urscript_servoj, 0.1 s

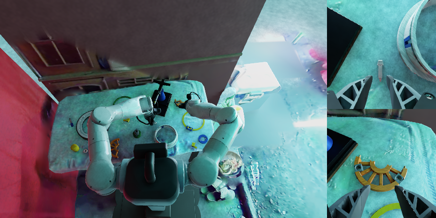R joints 6 -50 -48 -80 125 6 -19, 576 -248 79, 60 7 -80, 11 -99 0, 41. L joints 2 -76 32 -68 -61 41 -32, 469 8 60, 3 -17 -98, -99 -15 0, 23. Camera -169 -33 1320, 50 -3 -86, -5 -100 0
servoj([0.0976, -0.8734, -0.8434, -1.3899, 2.1790, 0.1053, -0.3356]) # right
rq_move(127) # right
servoj([0.0345, -1.3321, 0.5523, -1.1921, -1.0633, 0.7150, -0.5656]) # left
rq_move(183) # left

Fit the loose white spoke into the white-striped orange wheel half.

rq_move(130) # right
servoj([0.0585, -1.3458, 0.5566, -1.1669, -1.0589, 0.7016, -0.5586]) # left
rq_move(185) # left
